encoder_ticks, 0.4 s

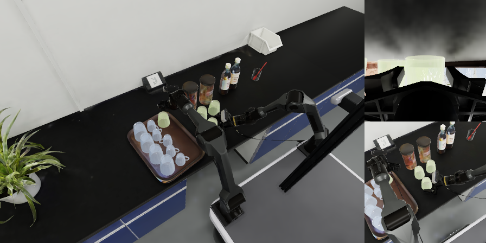R joints 37 130 -68 -27 -35 17, 411 81 29, 54 72 -42, -80 60 0, 84. L joints -1 127 -116 -7 53 21, 564 257 159, 52 -12 -85, 33 94 7, 76. Camera -121 618 1002, 53 -33 -78, -53 -85 0
2475,3532,1275,1737,1655,2244,84,2033,3498,723,1963,2656,2288,76

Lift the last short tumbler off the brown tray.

2461,3393,1414,1724,1632,2226,85,2082,3609,610,1975,2683,2211,75
